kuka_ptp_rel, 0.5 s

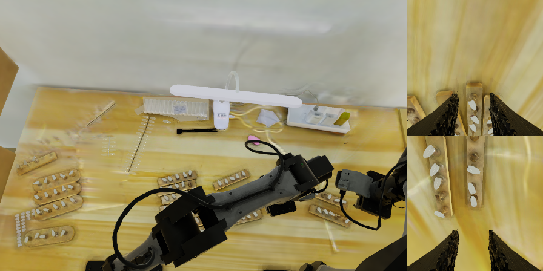R joints -36 90 62 -63 0 -107, 214 -383 80, -1 1 -100, 94 -34 -1, 33. L joints -61 129 109 -69 0 13, 211 -151 46, -1 0 -100, -96 -27 1, 35. Camera 52 34 854, 39 1 -92, 5 -100 1

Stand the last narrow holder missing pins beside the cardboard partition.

R: GRIP(34.0)
L: PTP_REL {A1 -0.03, A2 0.21, A3 -1.52, A4 1.70, A5 -0.02, A6 -0.04}
L: GRIP(33.9)
